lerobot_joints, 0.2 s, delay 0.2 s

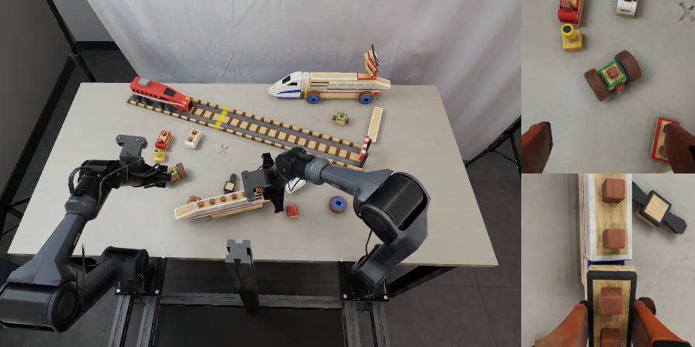R joints 38 94 -53 13 36 -69, 225 -32 92, 17 30 -94, 94 24 24, 31. L joints -5 56 -36 -3 46 5, 230 276 165, 50 -5 -86, -11 -99 0, 82. Camera -192 -49 903, 50 3 -86, 3 -100 -2
{"right_j1.pos": 38.2, "right_j2.pos": 94.4, "right_j3.pos": -53.0, "right_j4.pos": 12.8, "right_j5.pos": 35.5, "right_j6.pos": -69.5, "right_grip.pos": 31, "left_j1.pos": -5.4, "left_j2.pos": 56.0, "left_j3.pos": -36.1, "left_j4.pos": -3.3, "left_j5.pos": 45.7, "left_j6.pos": 4.6, "left_grip.pos": 82}

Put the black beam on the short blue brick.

{"right_j1.pos": 38.5, "right_j2.pos": 94.9, "right_j3.pos": -53.6, "right_j4.pos": 12.3, "right_j5.pos": 35.5, "right_j6.pos": -68.4, "right_grip.pos": 18, "left_j1.pos": -5.4, "left_j2.pos": 56.0, "left_j3.pos": -36.1, "left_j4.pos": -3.3, "left_j5.pos": 45.7, "left_j6.pos": 4.6, "left_grip.pos": 84}
